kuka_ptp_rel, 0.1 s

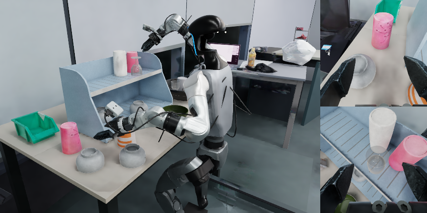R joints -124 -51 64 43 62 74 44, 401 -94 344, 59 49 -65, 64 -77 0, 76. L joints 24 46 44 -24 -60 38 2, 247 385 118, 89 25 -39, 28 -96 1, 75. Camera -343 922 528, 49 -78 -37, -85 -53 0

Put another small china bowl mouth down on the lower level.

R: GRIP(76.0)
L: PTP_REL {A1 0.52, A2 0.36, A3 0.54, A4 1.30, A5 0.28, A6 -0.30, A7 -1.24}
L: GRIP(74.1)
